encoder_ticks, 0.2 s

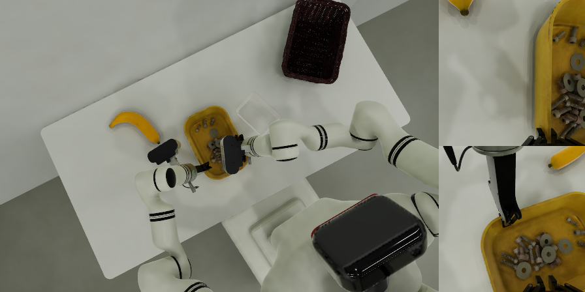R joints 58 122 -122 -81 34 84 2, 321 36 86, 20 23 -95, 90 -44 8, 12. L joints -36 -104 103 67 -56 -86 -20, 317 158 49, -8 -29 -96, -8 -95 29, 9. Camera 273 122 1007, 9 -5 -99, -53 -85 0
2709,3436,659,1128,2435,3004,2067,12,1643,868,3221,2809,1411,1071,1826,9

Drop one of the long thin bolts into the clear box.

2732,3484,634,1260,2417,2896,2019,10,1643,868,3221,2809,1411,1071,1826,5
